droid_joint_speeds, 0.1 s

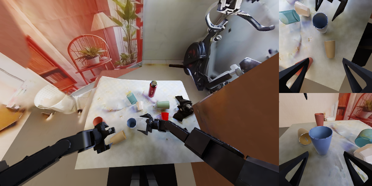R joints -7 16 51 -55 10 30 -31, 352 18 72, 18 93 -31, 98 -19 1, 98. L joints -17 -52 -39 115 13 -17 -42, 263 204 187, 21 -33 -92, -92 -37 -8, 92. Torso joints 64. Base. Camera 217 24 760, 50 0 -87, 0 -100 0

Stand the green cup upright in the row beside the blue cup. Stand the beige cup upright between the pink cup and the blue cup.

[0.00, 0.61, -0.21, -0.80, -0.19, 0.30, 0.68, 0.00, 0.09, 0.39, -0.14, -0.15, -0.19, 0.17, -0.80, 0.09, 0.000, 0.000, 0.000, 0.00]
